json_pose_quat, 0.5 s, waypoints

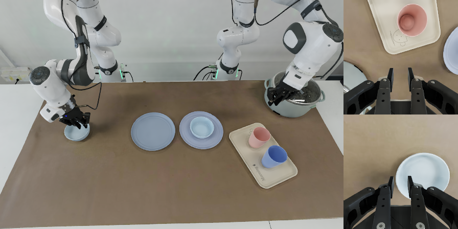R 525 -429 89, -3 5 -100, 7 -100 -5, 28. L 505 450 219, 0 -9 -100, 7 -99 9, 27. Camera 1024 -25 892, -57 3 -82, 3 100 1
{"right": {"position": [0.525, -0.429, 0.089], "rotation": [0.025, -0.999, -0.037, 0.012], "gripper": 0.028}, "left": {"position": [0.505, 0.450, 0.219], "rotation": [0.043, 0.998, 0.036, 0.000], "gripper": 0.027}}

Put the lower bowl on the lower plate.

{"right": {"position": [0.518, -0.530, 0.089], "rotation": [0.044, -0.998, -0.036, 0.001]}, "left": {"gripper": 0.028}}
